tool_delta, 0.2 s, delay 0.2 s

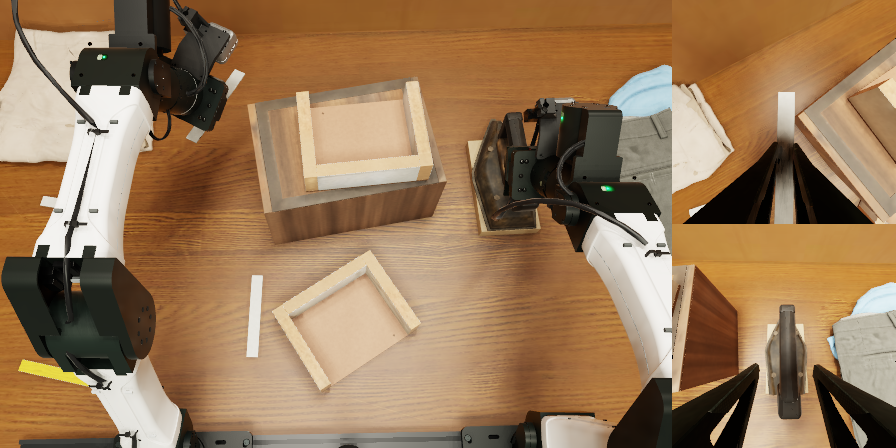R 275 740 371, -1 78 63, 100 -1 3, 59. L -180 705 454, 26 86 44, 87 -2 -49, 17. Camera 907, -1 94 35, 100 1 0

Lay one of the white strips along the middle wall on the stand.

R500500500500500500499 L535594408477512557492
